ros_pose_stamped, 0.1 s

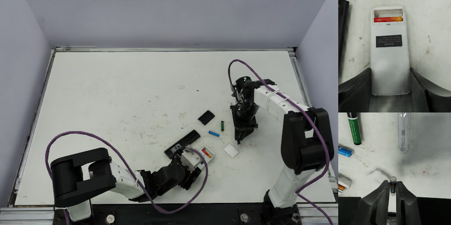R 285 -237 45, 0 5 -100, 0 -100 -5, 8. L 169 -53 19, 58 -67 -47, -75 -66 0, 54. Camera -153 26 947, 51 0 -86, -1 -100 0
right_pose: {position: {x: 0.2846, y: -0.2369, z: 0.0446}, orientation: {x: -1.000, y: 0.000, z: -0.002, w: 0.027}}
right_gripper: {position: 0.0076}
left_pose: {position: {x: 0.1690, y: -0.0531, z: 0.0188}, orientation: {x: 0.780, y: -0.354, z: 0.469, w: 0.216}}
left_gripper: {position: 0.0538}

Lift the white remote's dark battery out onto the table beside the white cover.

right_pose: {position: {x: 0.2862, y: -0.2483, z: 0.0375}, orientation: {x: -0.999, y: 0.031, z: -0.016, w: 0.009}}
right_gripper: {position: 0.0000}
left_pose: {position: {x: 0.1617, y: -0.0357, z: -0.0042}, orientation: {x: 0.796, y: -0.376, z: 0.436, w: 0.187}}
left_gripper: {position: 0.0204}
